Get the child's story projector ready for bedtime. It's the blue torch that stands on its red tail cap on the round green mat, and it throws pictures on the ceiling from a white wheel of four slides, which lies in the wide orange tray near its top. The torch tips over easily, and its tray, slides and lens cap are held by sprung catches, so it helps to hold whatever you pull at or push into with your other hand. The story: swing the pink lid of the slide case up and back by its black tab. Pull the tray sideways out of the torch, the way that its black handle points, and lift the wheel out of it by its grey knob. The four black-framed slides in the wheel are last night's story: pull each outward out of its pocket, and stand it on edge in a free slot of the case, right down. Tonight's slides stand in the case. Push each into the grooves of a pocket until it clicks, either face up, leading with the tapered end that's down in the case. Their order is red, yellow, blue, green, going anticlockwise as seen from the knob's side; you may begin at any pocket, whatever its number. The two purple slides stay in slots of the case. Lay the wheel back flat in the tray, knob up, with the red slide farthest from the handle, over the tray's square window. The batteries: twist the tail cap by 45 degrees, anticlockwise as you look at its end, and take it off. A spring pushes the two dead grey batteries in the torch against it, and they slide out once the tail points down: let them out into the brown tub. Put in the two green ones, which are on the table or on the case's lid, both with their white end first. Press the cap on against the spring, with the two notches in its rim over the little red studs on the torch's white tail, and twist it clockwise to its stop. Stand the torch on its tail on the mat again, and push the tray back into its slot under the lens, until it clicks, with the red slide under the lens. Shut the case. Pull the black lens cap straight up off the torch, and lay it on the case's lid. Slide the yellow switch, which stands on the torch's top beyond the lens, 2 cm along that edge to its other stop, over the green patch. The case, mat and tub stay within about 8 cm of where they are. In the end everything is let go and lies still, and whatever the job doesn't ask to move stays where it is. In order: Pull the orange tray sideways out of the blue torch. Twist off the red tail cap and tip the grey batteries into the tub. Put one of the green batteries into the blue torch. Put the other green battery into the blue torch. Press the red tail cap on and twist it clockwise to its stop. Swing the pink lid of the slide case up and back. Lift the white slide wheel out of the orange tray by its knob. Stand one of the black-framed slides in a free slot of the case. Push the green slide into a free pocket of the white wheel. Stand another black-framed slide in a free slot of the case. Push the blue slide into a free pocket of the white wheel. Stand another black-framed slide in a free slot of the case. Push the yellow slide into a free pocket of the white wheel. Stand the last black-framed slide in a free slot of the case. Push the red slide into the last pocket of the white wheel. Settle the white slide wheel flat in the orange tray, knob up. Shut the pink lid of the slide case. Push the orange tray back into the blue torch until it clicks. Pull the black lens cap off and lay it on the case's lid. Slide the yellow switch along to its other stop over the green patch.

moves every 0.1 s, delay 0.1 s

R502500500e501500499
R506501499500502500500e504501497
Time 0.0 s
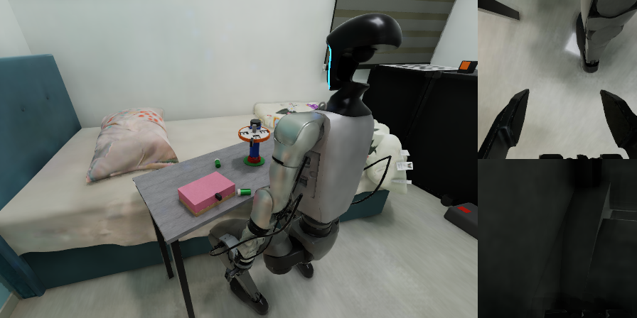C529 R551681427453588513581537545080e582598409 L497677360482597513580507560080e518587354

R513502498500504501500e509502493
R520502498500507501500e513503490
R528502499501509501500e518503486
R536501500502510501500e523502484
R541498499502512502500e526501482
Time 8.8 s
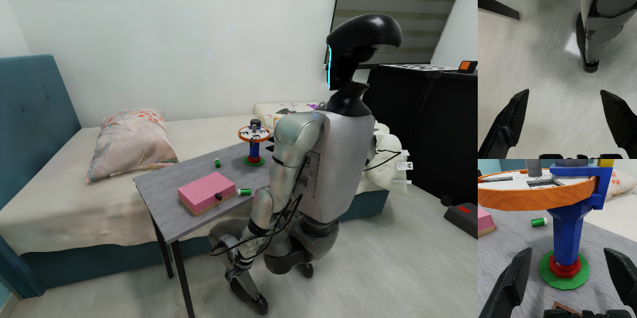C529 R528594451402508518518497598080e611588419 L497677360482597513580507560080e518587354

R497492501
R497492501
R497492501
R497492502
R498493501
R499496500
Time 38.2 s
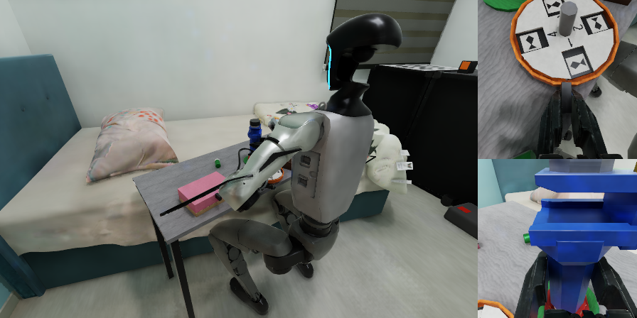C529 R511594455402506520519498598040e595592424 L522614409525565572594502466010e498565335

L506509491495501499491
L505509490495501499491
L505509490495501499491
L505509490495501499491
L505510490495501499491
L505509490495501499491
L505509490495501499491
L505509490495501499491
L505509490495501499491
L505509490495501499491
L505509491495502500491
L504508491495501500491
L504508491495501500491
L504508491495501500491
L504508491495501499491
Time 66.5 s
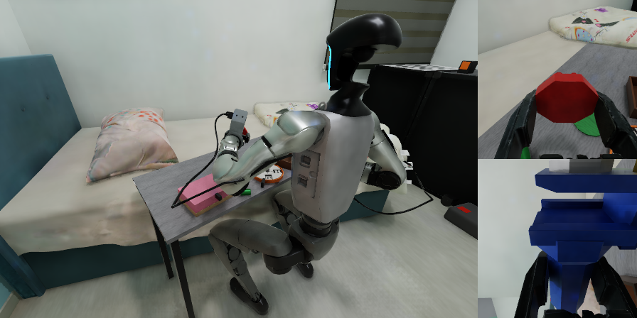C529 R580591460486496599487599502040e614588382 L501577444520511597595520478058e493569353

hold
hold
hold
hold
hold
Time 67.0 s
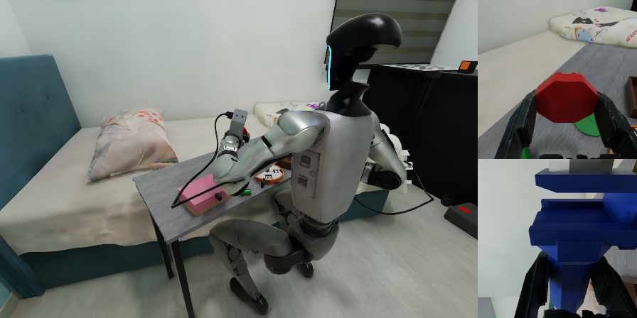C529 R581590460486496599488599502040e614588382 L501577444520511597595520478058e493568353

R500504500501500494490 L499506497493501504490
R500507500501501487490 L497511494486503507490
R500507500501501488490 L498511495487503506490
R500506500501501487490 L500513495486503504490
R500506500501500486490 L500515494484504505490
R500505501501500488490 L499512494486503505490
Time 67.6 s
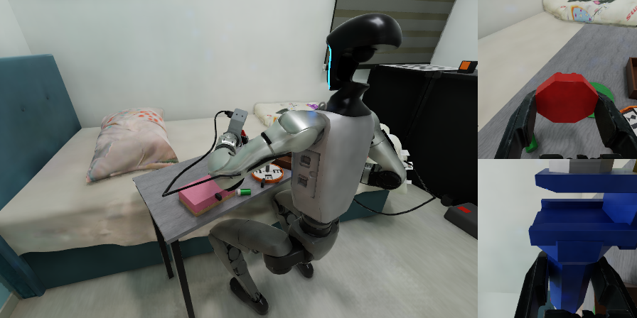C529 R580593460486497599506600504040e614588382 L500581441522531593592525470058e490563352

R500504501502500488490 L499514494485503505490
R499503500502501487490 L498516493483503506490
R499503500501501490490e496502498 L497513494486502505490
R499501500501501491490 L497515492485502505490
R500500501501501491490 L496515491484503506490
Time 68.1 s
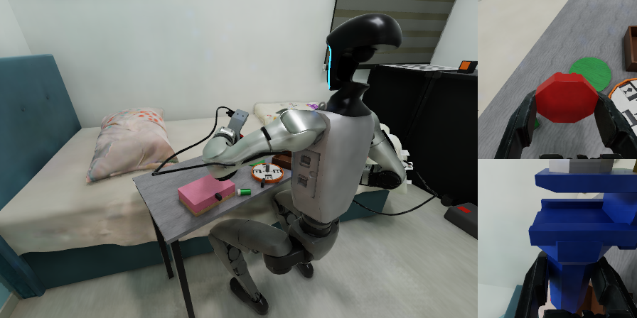C529 R579594460485498599521598505040e614588383 L499586439523550584589524461058e487557355

R501500501501501492490 L496512493487502505490
R500499501501501493490 L495514492485502505490
R499499500501501493490 L494516491483502507490
R500498500501501494490 L493513493486501506490
R499499500501501494490 L491516491485500507490
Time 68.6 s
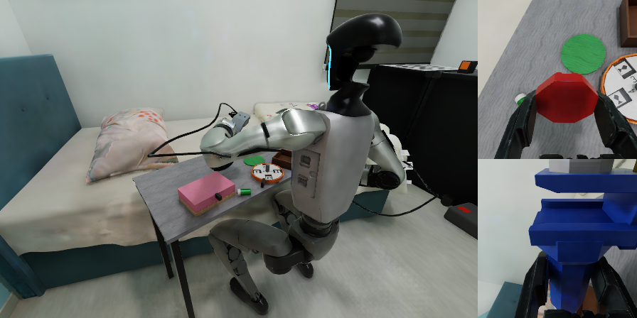C529 R579594460484498599532594507040e613589382 L499590435523568570584522451058e486553359

R499499500501501494490 L490516491483501508490
R499499500501501495490 L491513493486501507490
R500498500500501495490 L491515492485501506490
R499498500500501495490 L491516491483502507490
R499498501501501496490 L492512494486501507490
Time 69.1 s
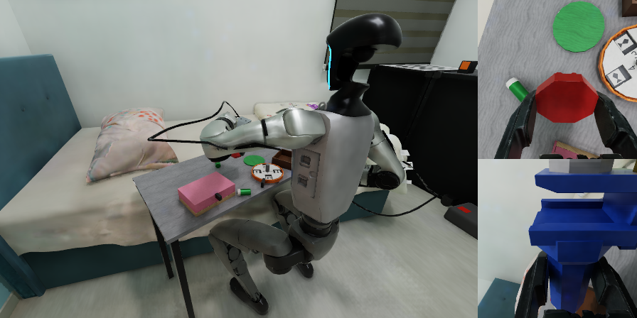C529 R578593459484499599540591507040e613589383 L498595432519583553580518443058e485550364

R500497501501501496490 L491514492485501507490
R500497500501501495490 L491515490483501508490
R500498500501501496490 L491512493487501507490
R500496501501501495490 L490514492485500508490
R500497501500501495490 L489514491484501509490
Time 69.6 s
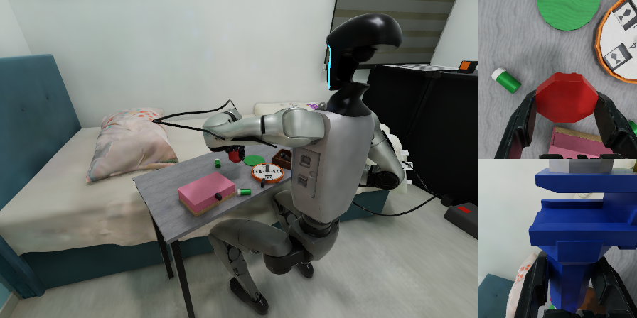C529 R577592459484498599547588509040e613589383 L497600429514593534576512436058e486547371

R500497501500501496490 L490511494487501508490
R500497500501501495490 L489512492486501507490
R500497501501502494490 L489513492485501508490
R500497501501502495490 L490510494488500507490
R500497501500501495490 L489511493489500508490
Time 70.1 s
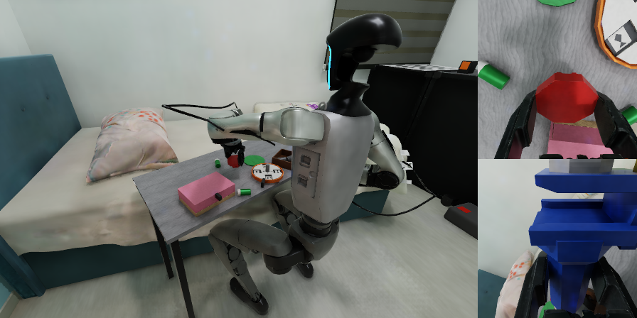C529 R576590459483498599554583510040e613589383 L496605426508599514572504430058e488546378

R501497500500501495490 L489512494489500508490
R501497500500501496490 L491510497491501507490
R501497501500502495490 L489511497493499506490
R500497501500502494490 L490512498495499505490
R500497501500501494490 L492510500497500504490
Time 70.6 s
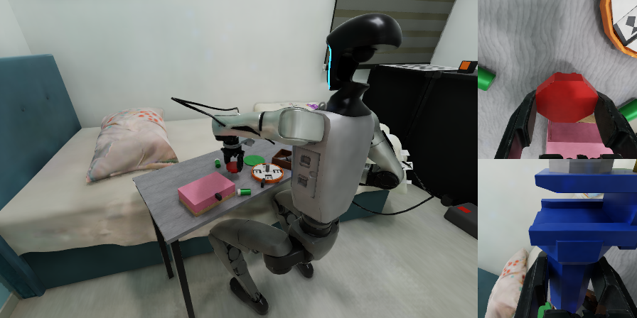C529 R575589459484499599561579511040e613589384 L495610424503600502570499429058e490547383

R500496501501501495490 L492511500498499504490
R501496501500501495490 L492512500499499503490
R501496501500502495490 L494513501499499503490
R501497501500501496490 L492508501500499503490
R501496501501501495490 L493504501500499503490
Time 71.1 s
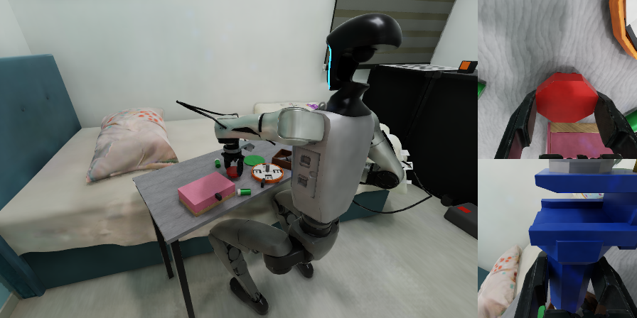C529 R574588459483500599568573512040e614589384 L495615424502600500570498429058e492550384

R500495501501501493490 L493501501500499503490
R501492501501502494490 L492500501500499504490
R502492502500502495490 L493500501500499503490
R504492502500502497490 L493500500500499503490
R504493502 L494500500500499503490
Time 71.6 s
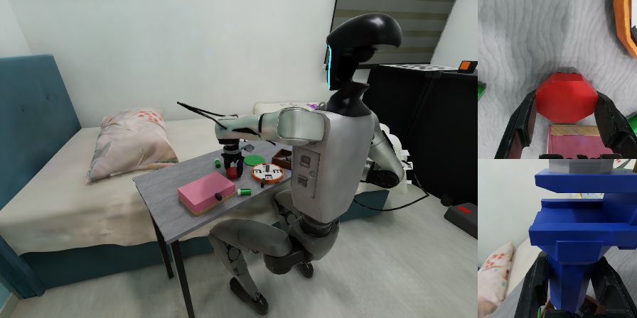C529 R574585460483500599574566512040e615589385 L494615424502600500570499429058e492550384

R505493501 L494500501500499503490
R505494501500501500490 L493499501500499503490
R505494501e507497507 L493499500500499503490
R504496502e507497507 L494499500
R504497501 L493499501500499503490
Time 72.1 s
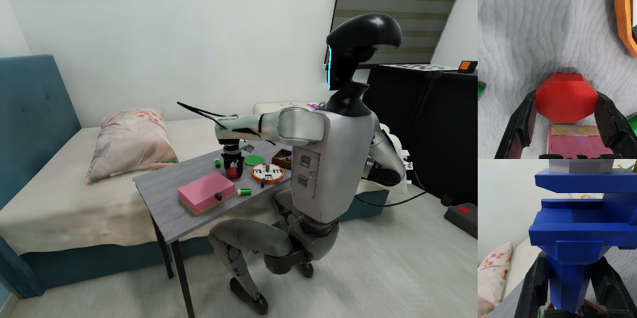C529 R574581460483499598576563514040e617588387 L494615424502600500570499429058e492550384

R505499501498502502490 L493499500499499503490
R504499501 L493499500499498503490
R504499502 L493499501500499503490
R504499501 L494499501
R504499501 L494499501
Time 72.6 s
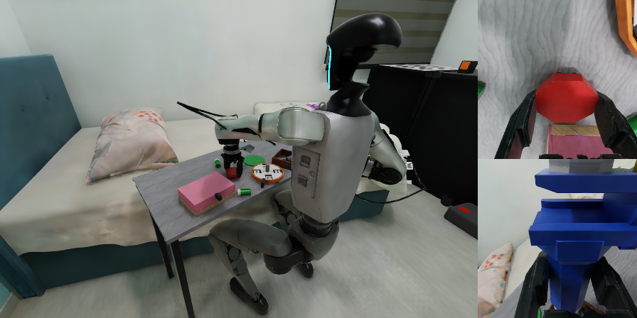C529 R575580460483499599576564514040e618587388 L494615424501600500570499429058e492550384

R504499501e506497507 L494499501
R504499502e506497508 L493499501500499503490
R504499501498501501490 L493499501500499503490
R505500501498502502490 L493499501
R504499501 L493499501
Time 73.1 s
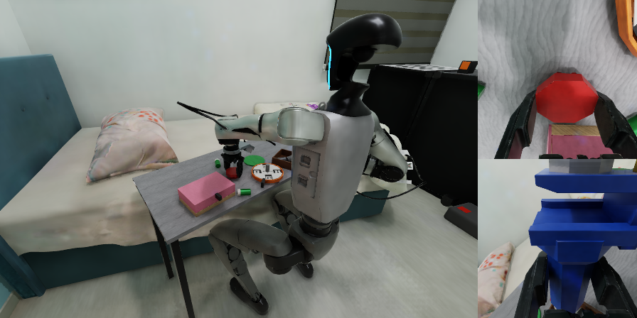C529 R575579460483499599576563514040e620586390 L494615424501600500570499429058e492550384

R504499502 L493499501
R504499502 L495499501
R504499502 L497499501
R504500502e504497506
R503501501e504497506
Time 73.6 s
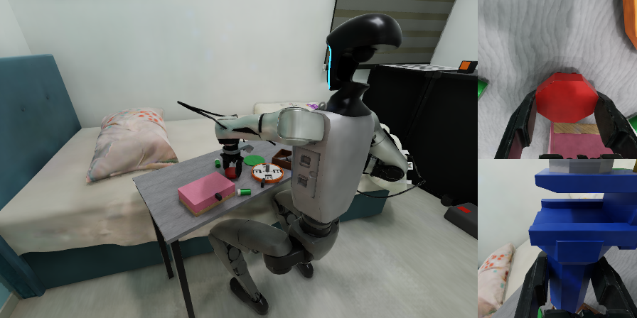C529 R576578460483499599576563514040e620586391 L493615424500600500571500429058e492550384

R503502501
R504503501
R503502502
R503502501
R503503501
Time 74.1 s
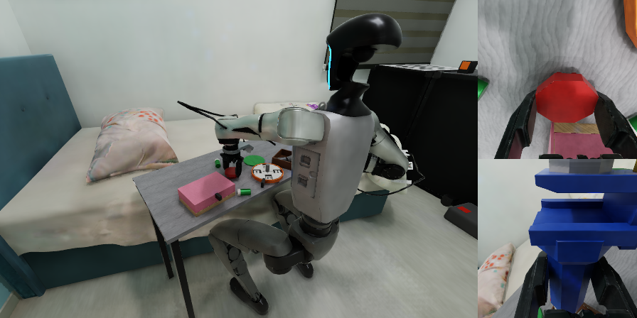C529 R576578460483499599576564513040e621585392 L493615424499600500570501429058e492550385

R503503501
R503502502
R503502502
R503502502
R503502501
R503503501
R498501504499500503490 L500500500500500500519
R492500506500499506490 L500500500500500500519
R488500508500498508490 L500500500500500500516
R487502508499497508490
R487502508499497508490
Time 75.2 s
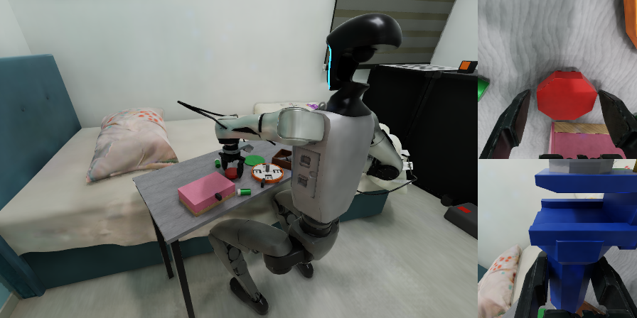C529 R572576462480495598571568518040e618588395 L493615424499600500570501429076e492550385

R490502506498498507490
R490502506498498507490 L500495500
R488501506498498507490 L500491499
R486501507498497508490e490507514 L500487499
R485501506497497509490e490506515 L502486498
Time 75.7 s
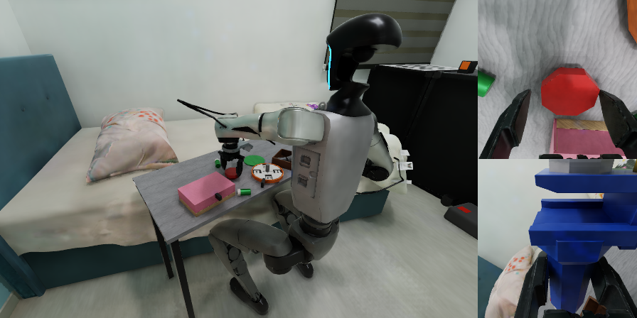C529 R566575464476492597563575522040e614591399 L492613424497600501571502429076e492549384

R486501506497497509490 L503486499
R489501506497498508490 L503488499
R488501506497498507490 L503490497500501498500
R487500506497497508490 L504492495500503498500
R485499505497496508490 L504492495500505498500
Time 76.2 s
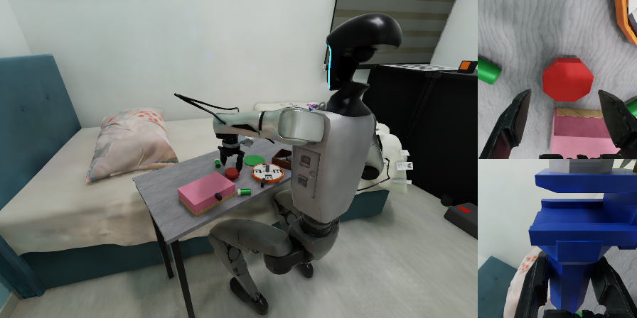C529 R560573466472490595554581524040e610594404 L492608423497600500570502428076e491545384

R484500505496496508490 L506493495500506498500
R484499505496496508490 L505493494499506499500
R486500505496497507490 L504495494499505499500
R492502504497498505490 L506495491499508499500
R496503503498499503490 L507496487499511499500
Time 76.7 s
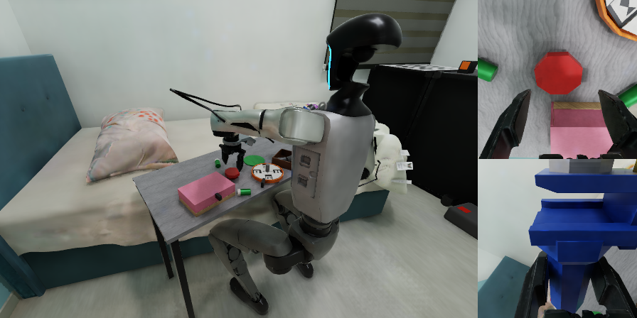C529 R554572467468490594545586524040e605595406 L494605421499600500564501423076e489543381

R499503502 L508495484499513500500
R500502502 L506497489500510500500
R500502502 L507498489500510500467
R500502502 L508499487499511499467
R500502502 L508500484499512500480
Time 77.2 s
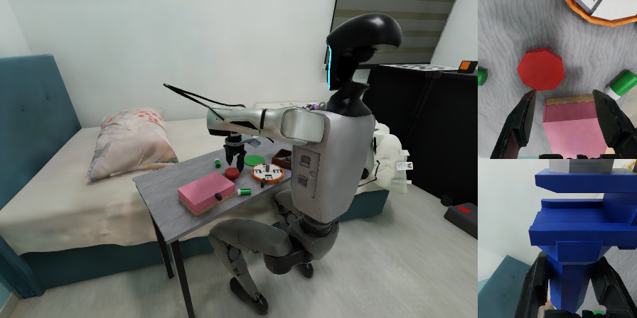C529 R554572467467490594545586525040e605596406 L496604416498600499551500414046e487541377

R500501502 L508500485499511500500
L508501485499511500500
L508502484499511499500
L509502483499511499500
L509503482498511499500
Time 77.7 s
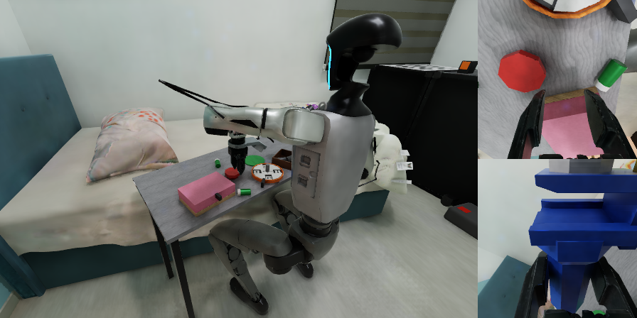C529 R554573468467491594544587524040e605596407 L499604410498600499536500407043e486539373

L510503482498511499500
L509504482499510499500
L509504483499509499500
L508504485499508499500
L507504486499508499500
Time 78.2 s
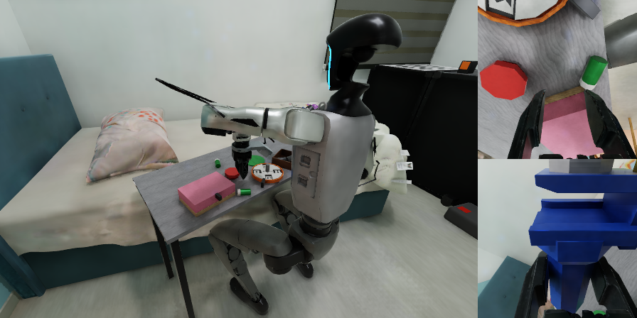C529 R554573468467491594543587523040e605596407 L502604404498600499522499403043e485538370

L506504487499507499500
L506505488499506499500
L506505489499504499500
L506505489499504499500
L505505489499503499500
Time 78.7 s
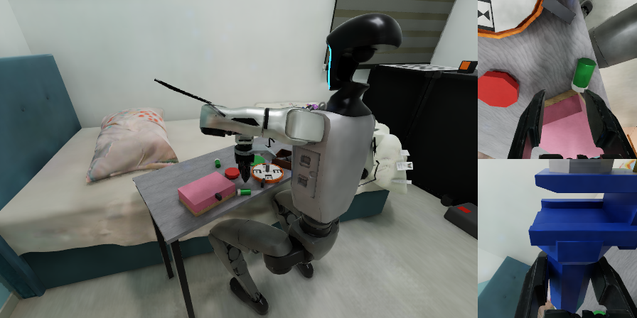C529 R554573468467491594543587523040e605596407 L504605401498600500514500401043e485537368

L505505490499503499500
L504504490499503499500
Re502498505 L504504491499503499500
Re502498505 L504504491
L505504491
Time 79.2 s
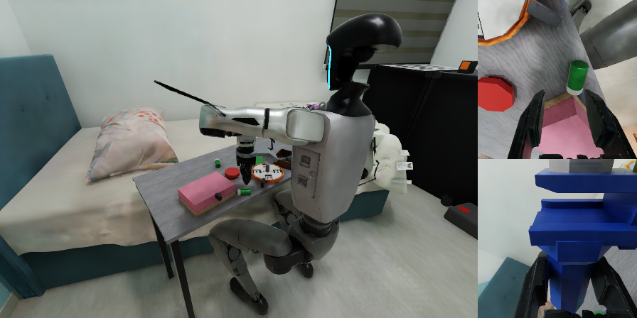C529 R554572468468490594543587524040e605595407 L505606399498600500510501400043e485537367

R499502499 L504503491498502499500
L503503492
L503504492
L504503492499501498500
L504503492
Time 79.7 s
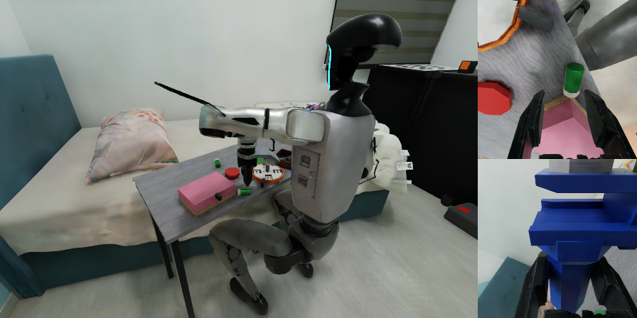C529 R554573468468491594543587523040e605595408 L506606398498600500508501400043e485538366

L504503492499502498500
L504504493
L504504492
L504504492498502499500
L504503492
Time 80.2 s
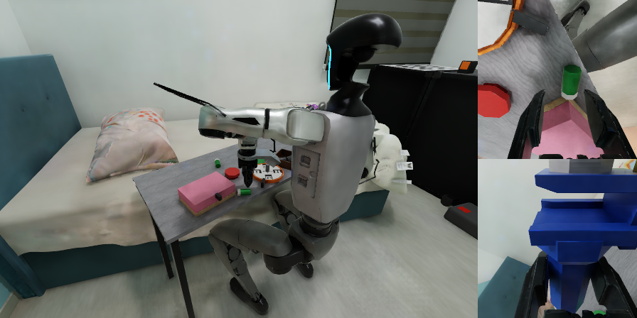C529 R554573468468491594543587523040e605595408 L506607397499600501505501400043e485538366

L503503492
L504503492499501499500
L503503493
L502503493
L502503494
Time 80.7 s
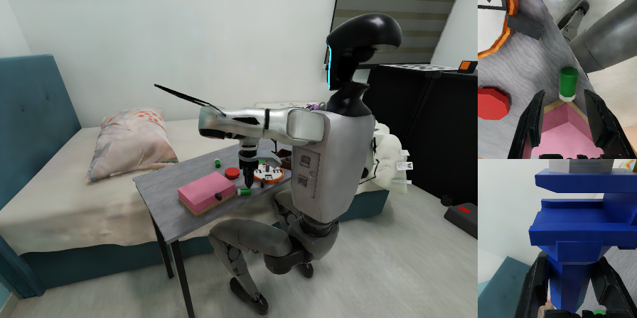C529 R554573468468491594543587523040e604595408 L507607396498600502504502400043e484538365

L502502494
L502502494
L502502494
L502502494
L503503494
L502503494
L502502494
L503502494
L503502494
L502502494
R497498500499499503490e497501503 L502503495
R488495500495497511490e489502509 L502502495
R475492498490493521490e477503517 L502502495
R462493495483488529490e467503523 L502503495
R451494490478483532490e461499527 L502503495
